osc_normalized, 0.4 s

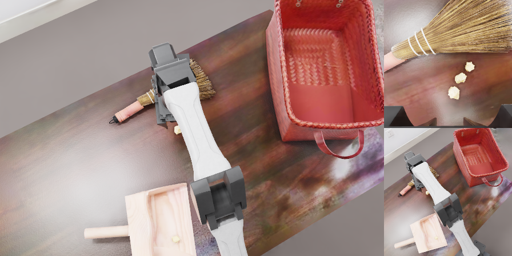R 422 -199 81, 13 -6 -99, -64 -77 -4, 40. Camera 162 14 1005, 23 -24 -94, -72 -69 0

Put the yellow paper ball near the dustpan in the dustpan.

[0.001, -0.007, -0.004, -0.001, -0.005, -0.004, -0.08]
